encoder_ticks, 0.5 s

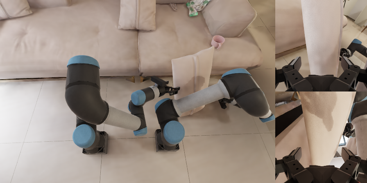R joints -260 -30 74 -25 -65 14, 308 -607 199, 27 92 29, -92 16 36, 85. L joints -263 -74 134 -218 -69 -34, 287 -283 350, 46 -81 -36, -71 -58 39, 85. Camera -171 -48 1140, 47 -1 -88, -4 -100 -1
-906,1703,2892,1762,1312,2204,85,-947,1210,3575,-427,1263,1665,85

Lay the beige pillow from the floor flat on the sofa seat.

-890,1654,2968,1731,1330,2205,85,-926,1268,3514,-417,1245,1659,85
